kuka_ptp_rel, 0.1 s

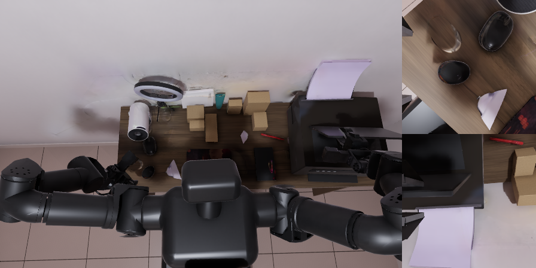R joints 157 -28 -108 -130 -21 -19 -14, 274 -529 368, 75 -5 -66, 66 -6 75, 33. L joints 2 121 -51 -144 71 17 8, 179 343 130, 18 -19 -97, -71 -70 0, 72. Camera -40 22 1332, 33 -1 -95, -3 -100 0

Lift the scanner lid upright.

R: PTP_REL {A1 2.62, A2 -0.62, A3 -4.97, A4 3.29, A5 -4.45, A6 -0.50, A7 5.37}
R: GRIP(32.4)
L: GRIP(72.1)
